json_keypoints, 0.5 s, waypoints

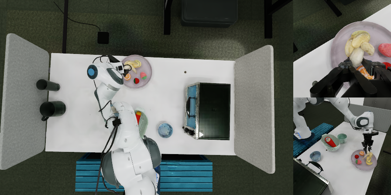R 757 161 66, 29 -32 -90, -58 -81 10, 28. Camera 506 33 1065, 4 -3 -100, 2 -100 3
{"arm": {"points": [722.4, 198.6, 174.6, 770.8, 180.0, 63.8, 743.3, 141.1, 68.6]}}

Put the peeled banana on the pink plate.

{"arm": {"points": [720.8, 199.2, 175.8, 762.2, 171.5, 65.9, 747.8, 151.1, 68.5]}}
